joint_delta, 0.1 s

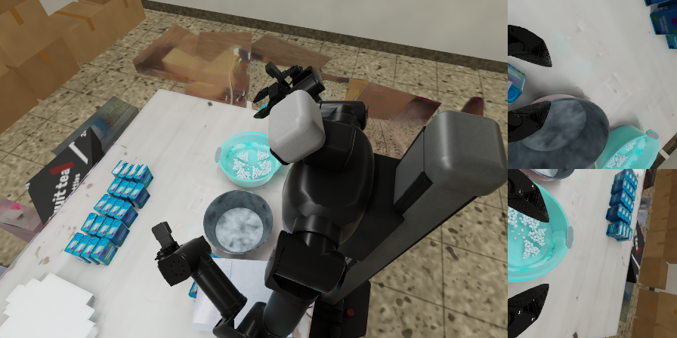R joints 11 -23 -43 -137 24 69 87, 363 -451 330, 70 26 -67, 34 -94 0, 92. L joints -11 24 -17 -114 -20 78 -74, 398 131 143, 13 -59 -79, -70 -62 35, 55. Camera 51 429 1182, 19 -55 -81, -94 -33 0

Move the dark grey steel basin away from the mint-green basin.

L480481471530491499490499
